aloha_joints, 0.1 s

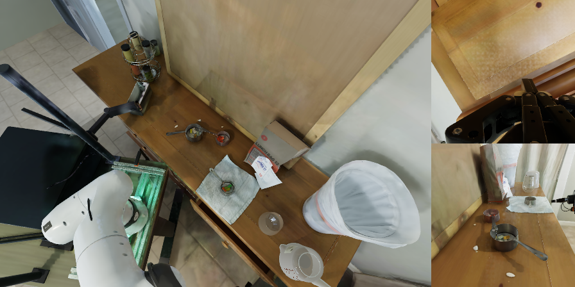R joints -39 62 -5 -97 83 94 -131, 547 -181 -108, 57 80 -19, -66 58 48, 0. Camera 381 -52 909, -6 45 -89, 99 15 1
[-0.688, 1.088, -0.088, -1.697, 1.442, 1.646, -2.287, 0.00]

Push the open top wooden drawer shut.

[-0.657, 1.071, -0.082, -1.868, 1.461, 1.742, -2.399, 0.00]
